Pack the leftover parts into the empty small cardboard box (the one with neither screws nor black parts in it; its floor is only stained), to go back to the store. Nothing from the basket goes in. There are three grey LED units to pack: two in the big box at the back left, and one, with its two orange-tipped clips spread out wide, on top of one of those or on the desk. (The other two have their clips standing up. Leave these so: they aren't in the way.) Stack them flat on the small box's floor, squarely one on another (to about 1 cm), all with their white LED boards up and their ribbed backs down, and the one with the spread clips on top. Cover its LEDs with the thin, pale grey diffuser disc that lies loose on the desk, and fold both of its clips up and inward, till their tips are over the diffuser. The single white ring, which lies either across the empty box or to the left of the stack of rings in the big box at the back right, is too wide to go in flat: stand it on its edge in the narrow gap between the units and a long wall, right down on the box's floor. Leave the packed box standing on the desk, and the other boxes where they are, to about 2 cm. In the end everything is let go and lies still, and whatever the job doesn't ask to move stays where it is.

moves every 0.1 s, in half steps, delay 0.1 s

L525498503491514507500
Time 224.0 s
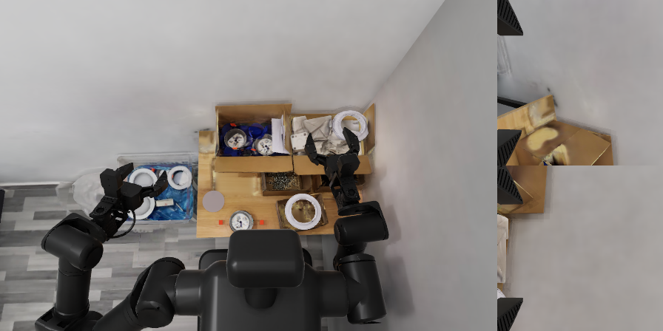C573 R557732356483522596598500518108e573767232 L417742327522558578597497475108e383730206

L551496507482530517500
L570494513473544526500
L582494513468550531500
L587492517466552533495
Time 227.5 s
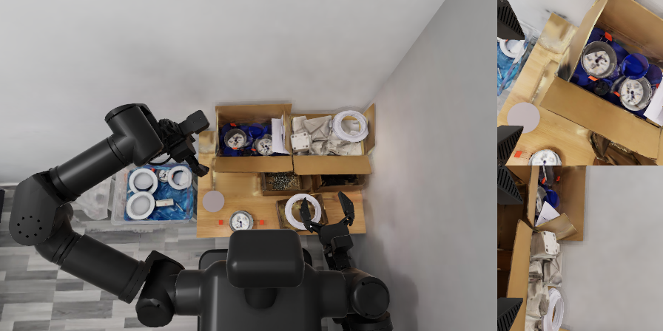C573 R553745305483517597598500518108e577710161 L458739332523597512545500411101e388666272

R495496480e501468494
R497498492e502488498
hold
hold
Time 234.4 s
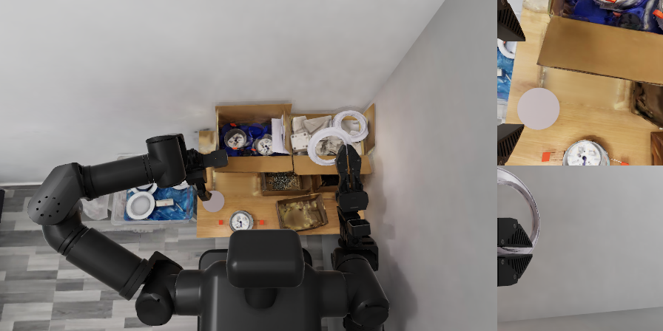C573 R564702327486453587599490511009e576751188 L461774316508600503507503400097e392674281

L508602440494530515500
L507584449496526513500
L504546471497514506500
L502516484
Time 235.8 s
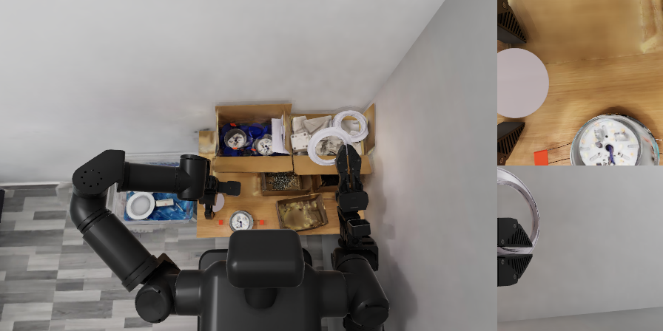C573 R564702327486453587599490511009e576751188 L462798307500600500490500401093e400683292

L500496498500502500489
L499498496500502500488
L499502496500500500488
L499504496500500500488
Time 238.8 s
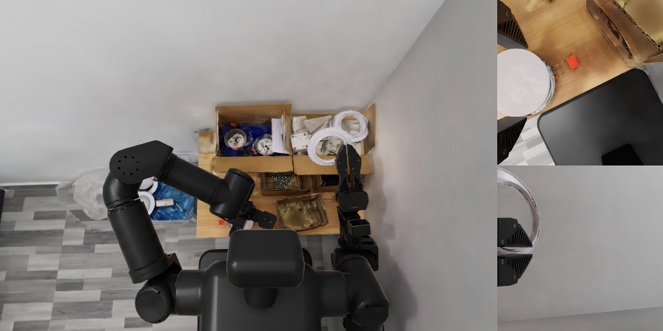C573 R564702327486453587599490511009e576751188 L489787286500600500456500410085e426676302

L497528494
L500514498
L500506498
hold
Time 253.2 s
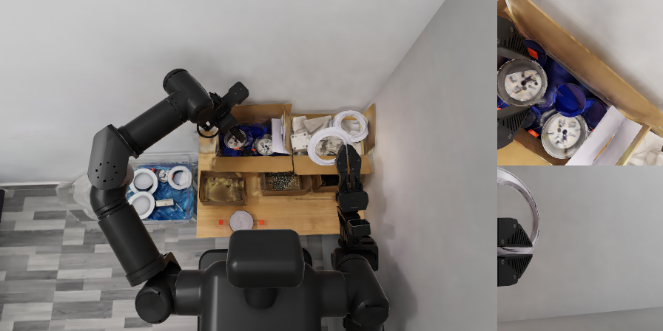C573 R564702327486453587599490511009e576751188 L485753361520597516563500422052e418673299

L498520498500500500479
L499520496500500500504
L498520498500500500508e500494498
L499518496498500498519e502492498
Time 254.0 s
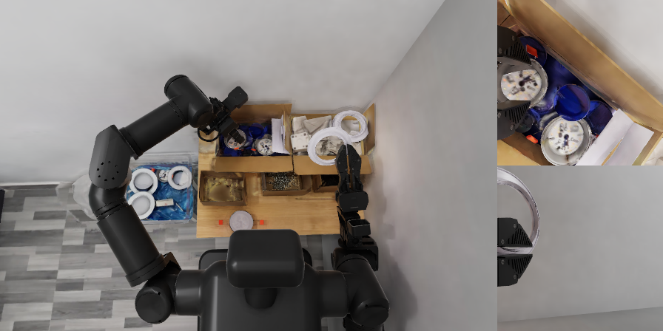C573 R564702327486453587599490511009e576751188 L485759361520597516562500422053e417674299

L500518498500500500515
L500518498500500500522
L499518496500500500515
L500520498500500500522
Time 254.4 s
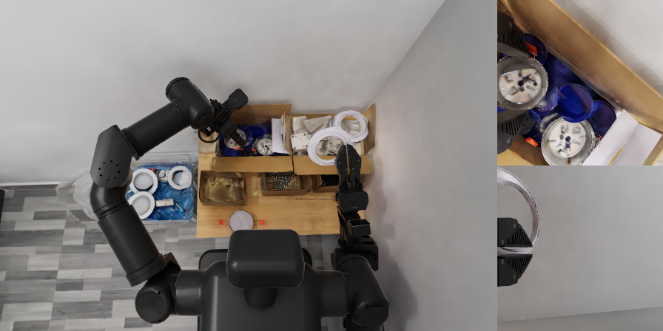C573 R564702327486453587599490511009e576751188 L485762361520597517563500422076e417676299

L499522496500500500515
L500534498500500500511
L500546498498500500505
L497544496
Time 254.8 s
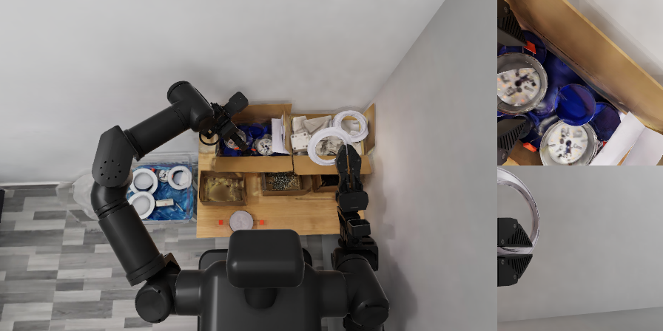C573 R564702327486453587599490511009e576751188 L485767361520597517563501422091e417678300

L499534496
L500518498
L500508498
hold
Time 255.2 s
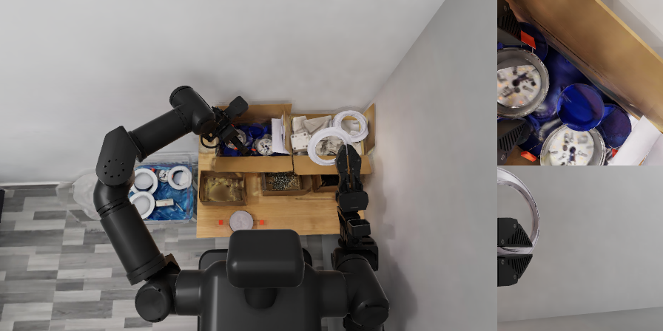C573 R564702327486453587599490511009e576751188 L485772360520597516563500422092e417681300

hold
L500502500500500500473
L500502500500500500473
L500502500500500500478
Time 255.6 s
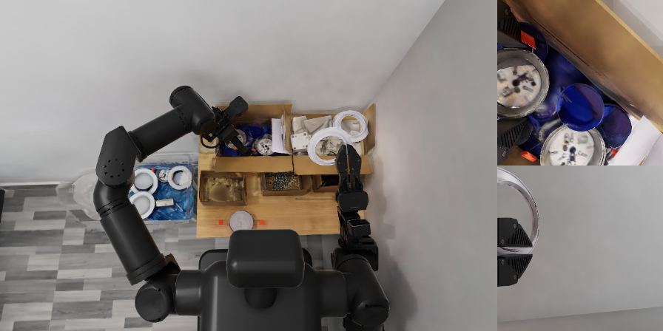C573 R564702327486453587599490511009e576751188 L485772360520597516563500422080e417681300

L500502500500500500486
L500502500500500500486
L500502500500500500486
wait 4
L500480500
L500460500
L502432502
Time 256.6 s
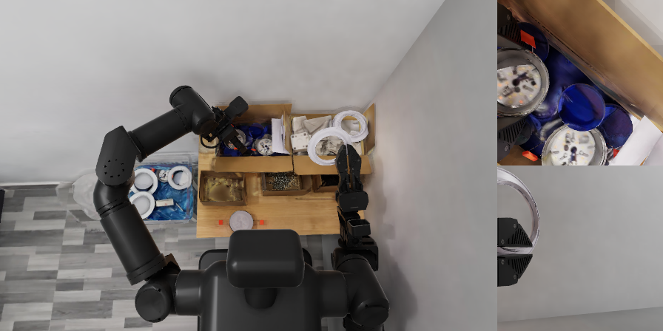C573 R564702327486453587599490511009e576751188 L484770360519597515563500422080e417679300

L503416504
L503416506
L503422506
L504452503
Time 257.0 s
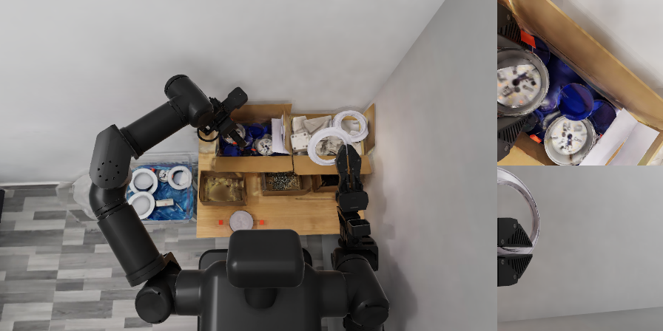C573 R564702327486453587599490511009e576751188 L484756360519597515563500422080e418673299

L504478503
L502494500
L500494500
L500494500
L500494500
L500494500
L500494500
L500494500
L500494500
L502496500
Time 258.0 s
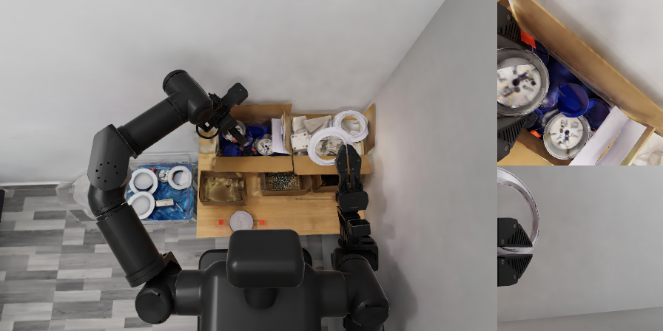C573 R564702327486453587599490511009e576751188 L484753360519597516563500422080e418671298

hold
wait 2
L494478473502488500490
L487458447500474500490
L478448426502464500490
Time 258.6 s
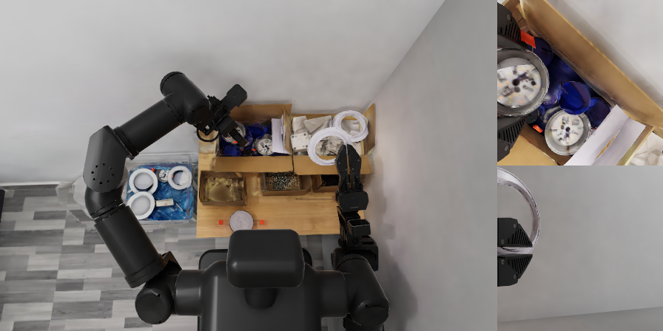C573 R564702327486453587599490511009e576751188 L484749355518597517570499429080e414669295

L481468448502472500490
L473470431500468502490
L469476401500450502490
L462488378500442502490
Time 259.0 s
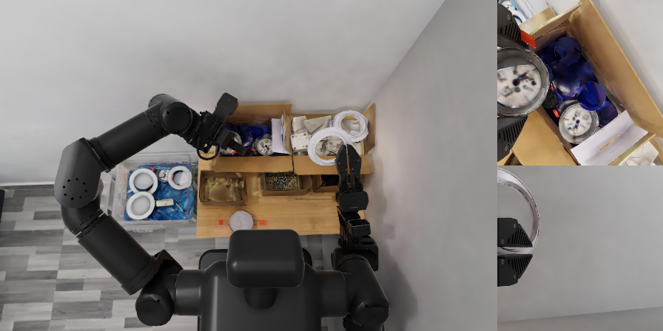C573 R564702327486453587599490511009e576751188 L480742343514596522586499448080e403664286

L462506366498442502490
L466510365498444502490
L476552396500460500490
L492596426500476498490
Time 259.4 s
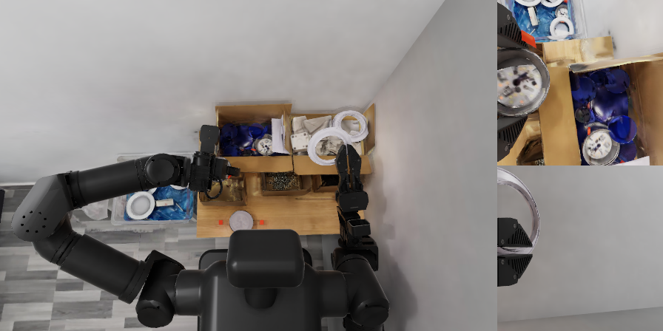C573 R564702327486453587599490511009e576751188 L472743320502596527599501489080e389666273

L494610458496488501490
L497606478
L498580500
L499560506
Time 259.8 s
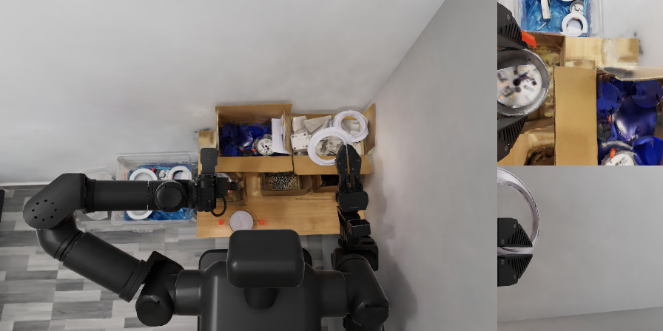C573 R564702327486453587599490511009e576751188 L472764313501597526600500496080e387674276

L498536518
L498524518
L500538514
L499556508
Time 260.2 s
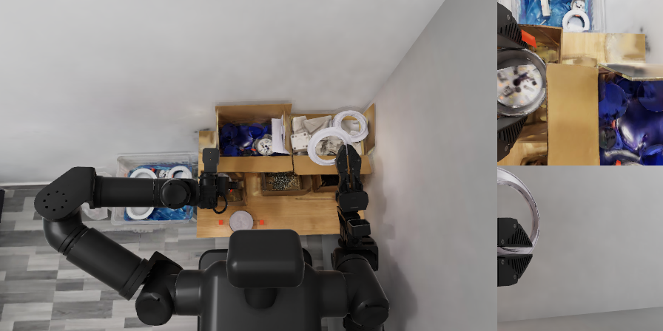C573 R564702327486453587599490511009e576751188 L472770317501596527600500496080e390678280

L498574502
L499582504
L498584502e514546526
L496582501
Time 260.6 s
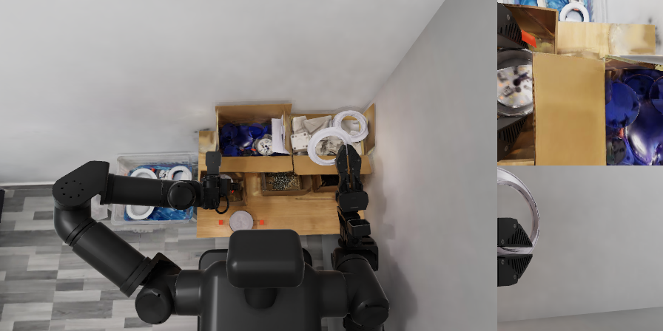C573 R564702327486453587599490511009e576751188 L472785319501596527600500496080e393683285

L498562500
L498542502
L501520504
L498508500
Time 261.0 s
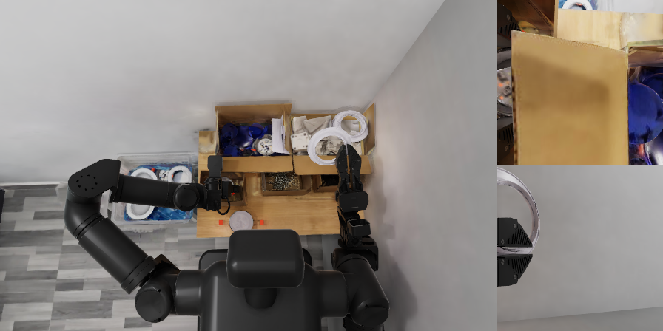C573 R564702327486453587599490511009e576751188 L472793319501597526600500497080e394688288

hold
hold
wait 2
L500500500500500500514
L500500500500500500507
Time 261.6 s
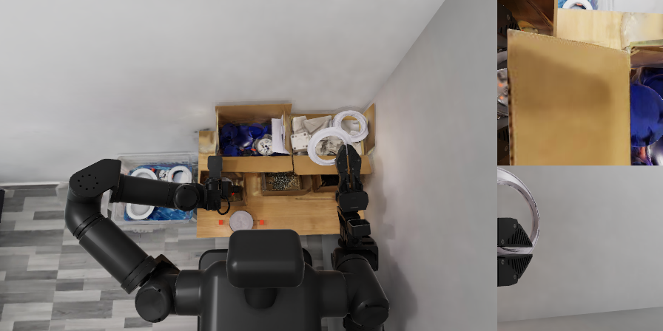C573 R564702327486453587599490511009e576751188 L472794319501597526600500497081e395689288

L500500500500500500505
hold
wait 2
L501476492
L500454486
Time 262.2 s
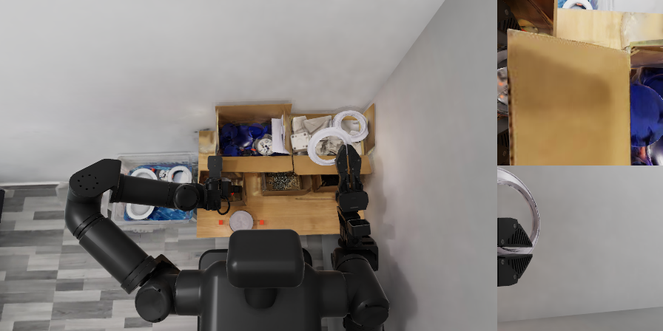C573 R564702327486453587599490511009e576751188 L471793319500597525600500497087e394687286

L503426477
L502410467
L503400465
L503398463
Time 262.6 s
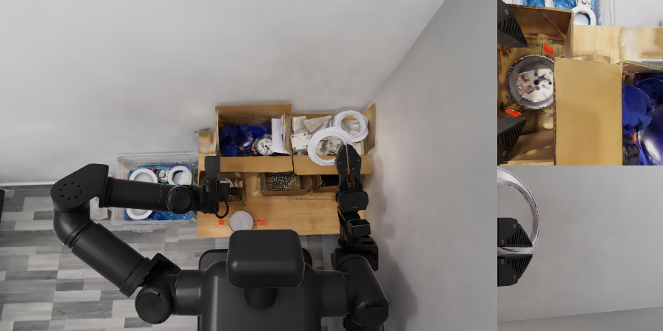C573 R564702327486453587599490511009e576751188 L471776312500597525600501498087e390681282

L521400493
L541404523
L561420564
L572436587
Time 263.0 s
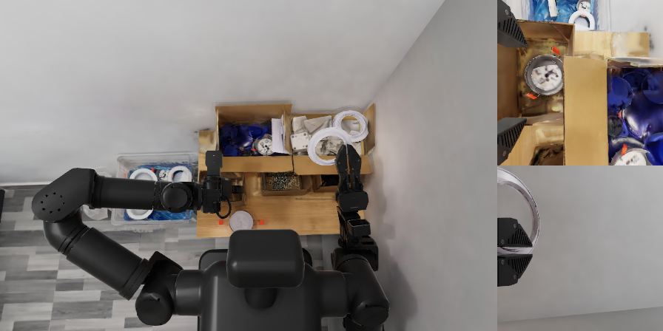C573 R564702327486453587599490511009e576751188 L478759314500597525600500497087e393674282

L580460598e575490563
L582476598e579510564
L583498594500498498504
L583506596
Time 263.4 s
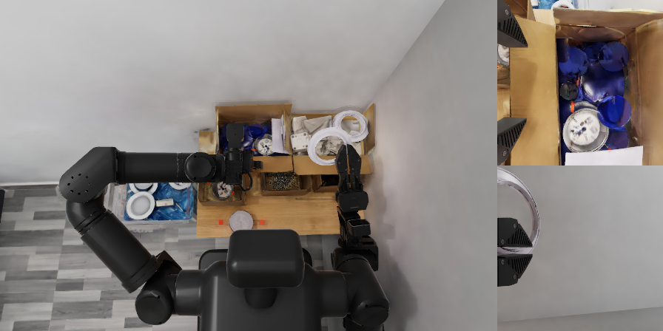C573 R564702327486453587599490511009e576751188 L494753334501596526600500497087e409672293

L579522592500498500505
L575532591e587554549
L560534575e570564539
L550534556
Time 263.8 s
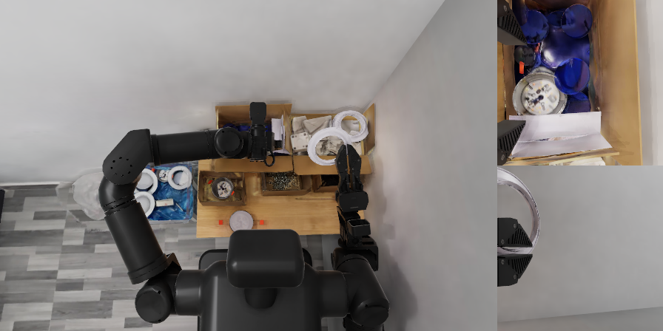C573 R564702327486453587599490511009e576751188 L509759351500596527600501497092e425677302

L528516529
L508504511
hold
hold
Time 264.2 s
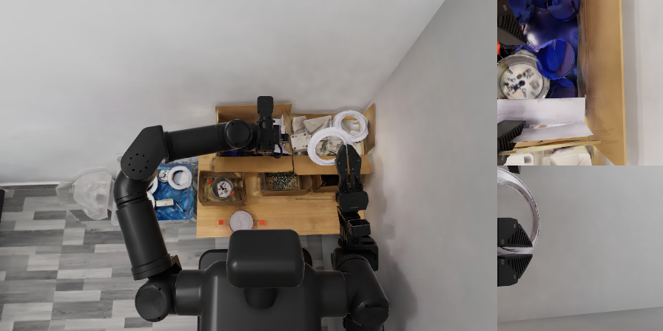C573 R564702327486453587599490511009e576751188 L512761355500596526600500497092e431682305

hold
L502522500
L502542500
L500552498
L498548498e497550506
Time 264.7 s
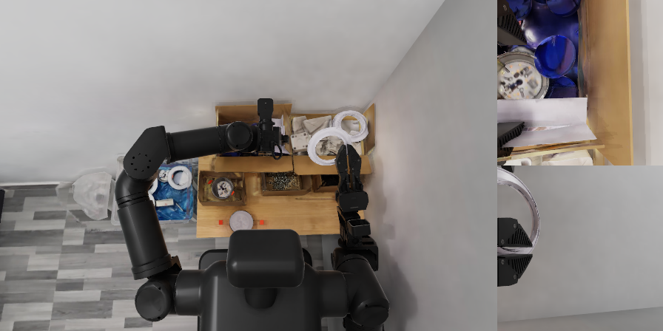C573 R564702327486453587599490511009e576751188 L512765355501596526600500497092e431684305

L498536498e495550505
L501528494
L502512500498500498474
L500504502500498500474
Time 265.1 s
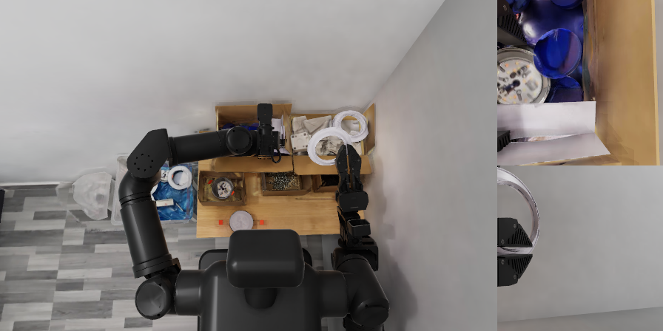C573 R564702327486453587599490511009e576751188 L512772355501597526600500497088e430691306

L500500500500498500478
L502500498500500500485
L502500498500502500484
L502500498500502500484
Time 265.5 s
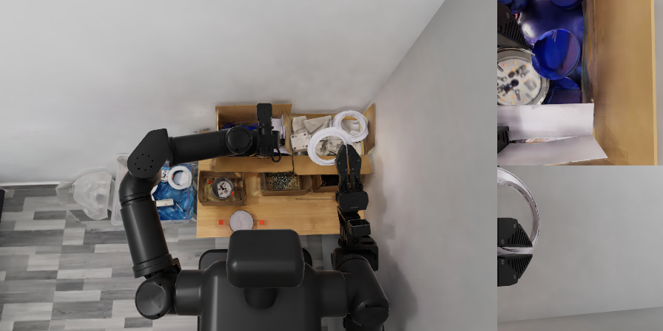C573 R564702327486453587599490511009e576751188 L512772355500597526600500498082e430691306

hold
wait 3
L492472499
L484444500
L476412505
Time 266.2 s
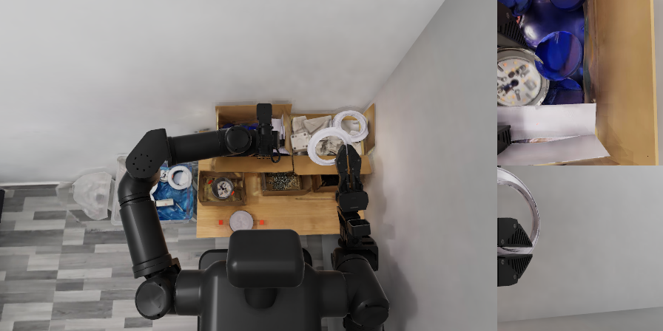C573 R564702327486453587599490511009e576751188 L510767355500597526600500497081e428688305

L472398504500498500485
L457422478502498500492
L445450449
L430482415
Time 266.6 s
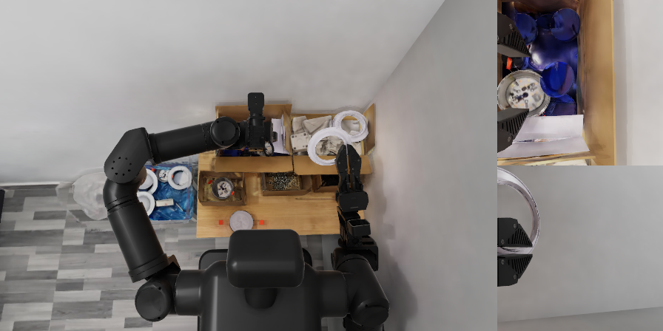C573 R564702327486453587599490511009e576751188 L501753350500597526600501499066e421682302

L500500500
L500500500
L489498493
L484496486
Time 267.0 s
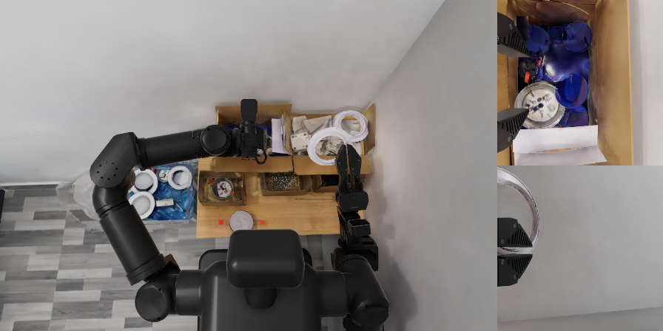C573 R564702327486453587599490511009e576751188 L498752346500597526600500498066e415681300

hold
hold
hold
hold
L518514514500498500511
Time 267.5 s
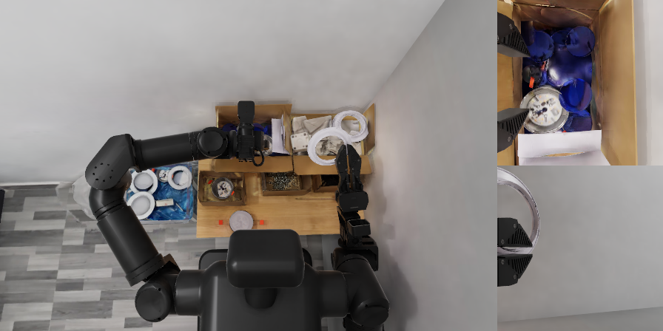C573 R564702327486453587599490511009e576751188 L498752346500597526600500498066e415681300

L538528525500498500511
L551542534498500500522
L554546539498500500517
L538552531500500500515
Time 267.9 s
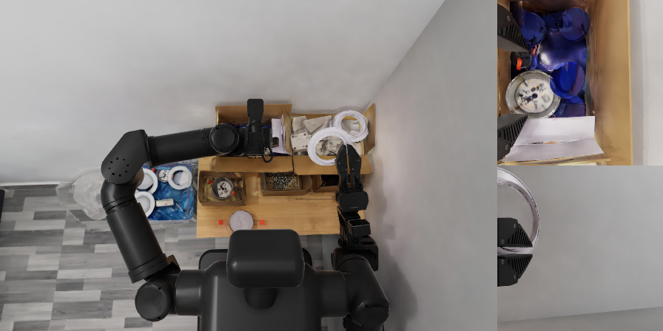C573 R564702327486453587599490511009e576751188 L508758352501597526600500498086e423684303

L522558517500498500508
L507556507
L502552502
L496540501
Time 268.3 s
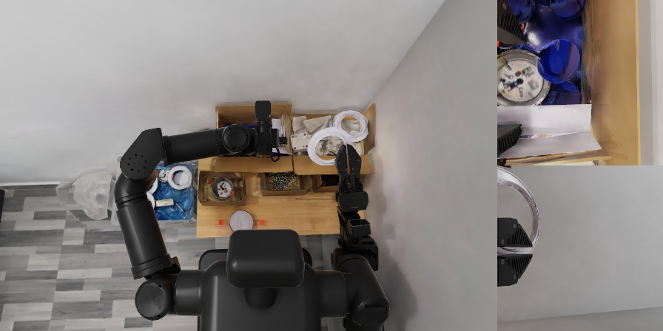C573 R564702327486453587599490511009e576751188 L511768354501596526600500499094e428688305

L498532498
L500516500e498520500
L500508500e498516500
hold
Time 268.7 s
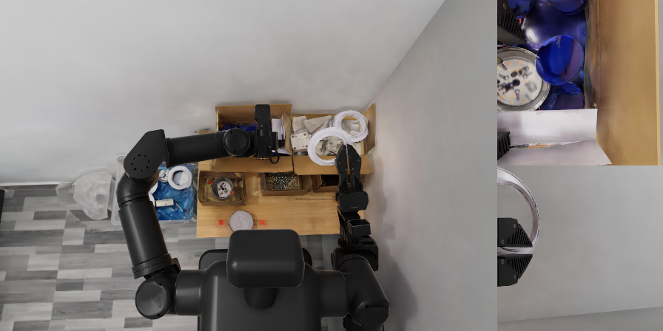C573 R564702327486453587599490511009e576751188 L511772354500597526600500499094e428691305

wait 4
L498502502
L497504504500502500500
L496504503500502500464
L496502501500502500464
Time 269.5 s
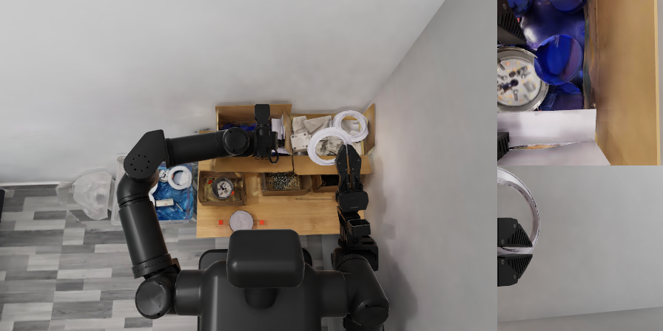C573 R564702327486453587599490511009e576751188 L510772355501597526600500498089e428692305

L500502500500500500470
L500502500500500500478
L500502498500500500477
L500500498498500500477
L500498498
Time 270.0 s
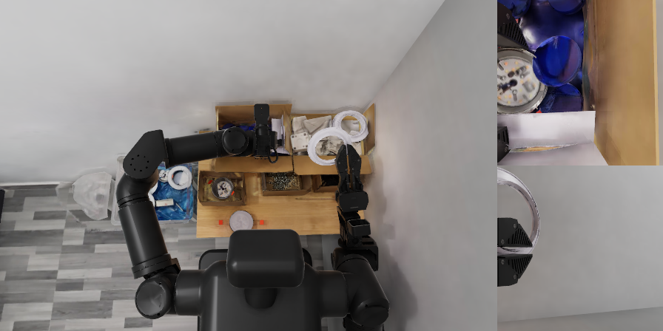C573 R564702327486453587599490511009e576751188 L510772355501597526600500498082e428692305

L500496500
L502490500
L502486500
L502488500
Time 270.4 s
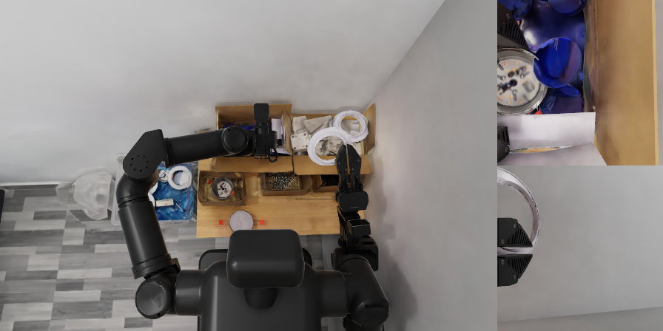C573 R564702327486453587599490511009e576751188 L509771355500597525600500498082e428692305

L502494500
hold
hold
L502490500
L502482500
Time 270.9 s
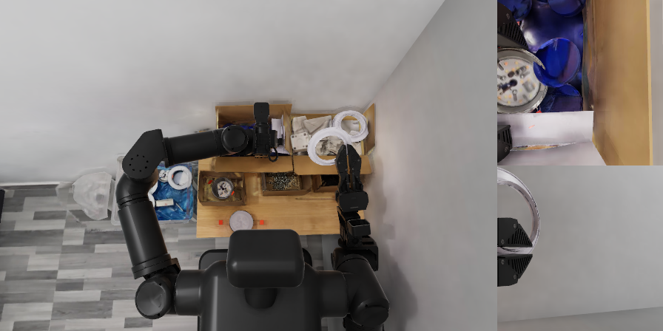C573 R564702327486453587599490511009e576751188 L510770355500597525600500498082e428691305

L503474504
L501470504
L501464504
L500458502
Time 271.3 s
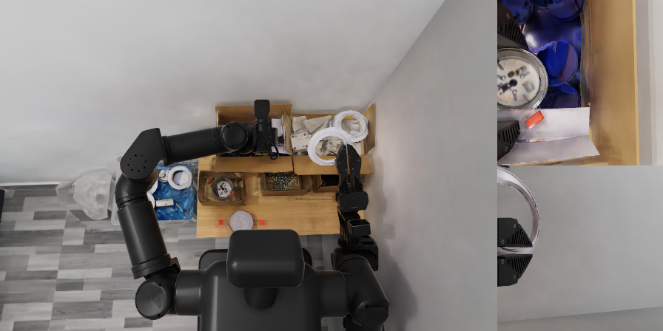C573 R564702327486453587599490511009e576751188 L510765355500597525600500498082e428688305

L501454504
L501450504
L501452504
L500454502
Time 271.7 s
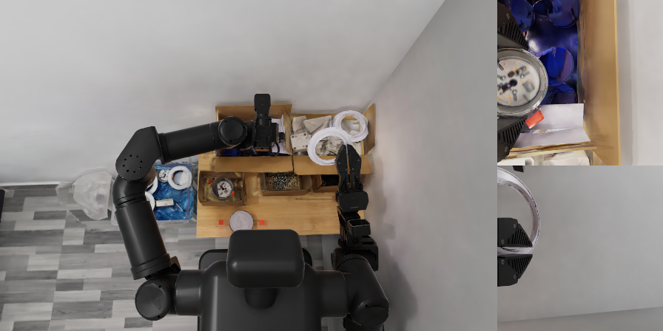C573 R564702327486453587599490511009e576751188 L510756355501597525600500498082e427685304

L500472502
L500488502
hold
hold
